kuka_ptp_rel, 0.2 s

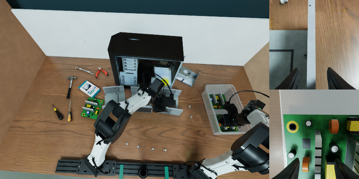R joints -41 106 68 -45 -9 -47, 282 -466 55, 21 3 -98, 10 -100 -1, 42. L joints -38 123 89 -32 35 52, 334 -119 86, -6 -65 -75, -99 11 -2, 33. Camera 6 48 870, 50 3 -87, 6 -100 0

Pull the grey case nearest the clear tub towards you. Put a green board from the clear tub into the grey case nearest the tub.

R: GRIP(41.4)
L: PTP_REL {A1 0.06, A2 0.08, A3 0.19, A4 -0.12, A5 0.03, A6 0.07}
L: GRIP(32.3)
